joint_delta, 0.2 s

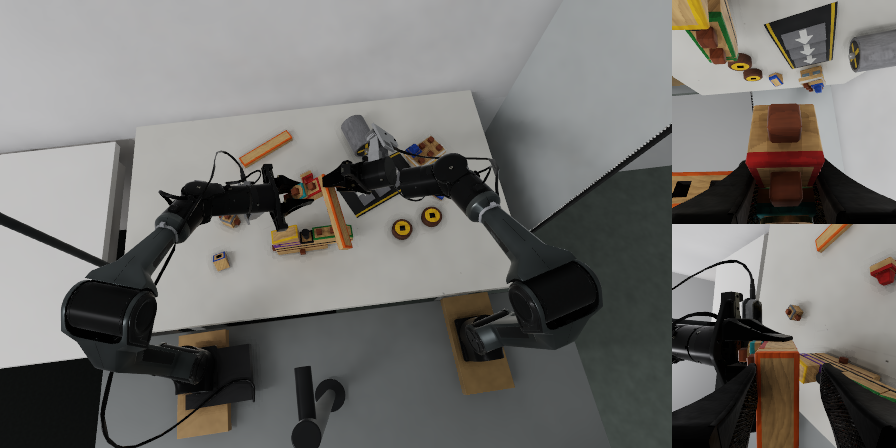R joints 13 90 -59 71 55 -31, 314 -26 224, 15 84 -52, 18 -54 -82, 49. L joints -19 93 -55 -81 53 -59, 312 42 193, 21 -87 -44, 98 18 11, 31. Camera -46 -5 908, 37 -2 -93, -9 -100 -2

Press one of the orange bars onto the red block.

R455478492478565512501 L498500499501491492469
